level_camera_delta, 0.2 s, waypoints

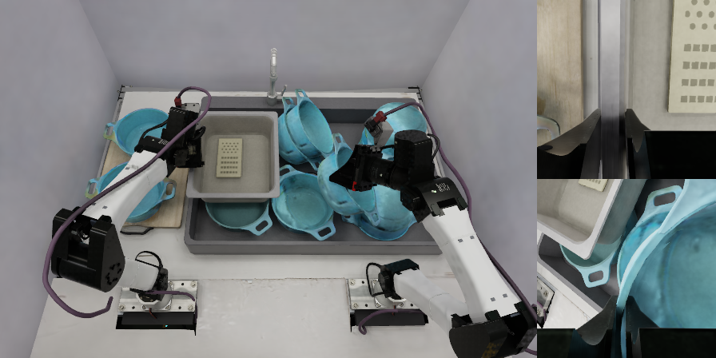R 172 711 413, -68 49 55, 73 54 42, 6. L -197 807 525, 0 78 63, 100 -1 2, 17. Camera 975, 1 87 50, 100 -2 0

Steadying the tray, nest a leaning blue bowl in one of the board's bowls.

R495476503508497504494 L499501500501500501483
